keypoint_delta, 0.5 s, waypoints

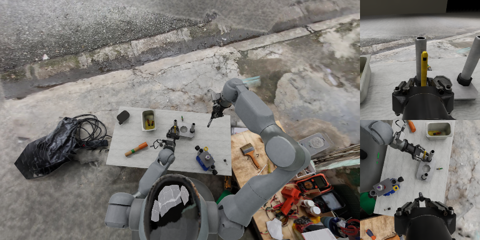R 206 997 444, -16 99 -1, -10 0 100, 15. L -16 1282 488, 17 50 85, 98 0 -19, 34. Camera 1553, 1 92 39, 100 -1 0

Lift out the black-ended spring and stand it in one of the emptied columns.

R500500500499500515502500485 L504514499471498506538499493
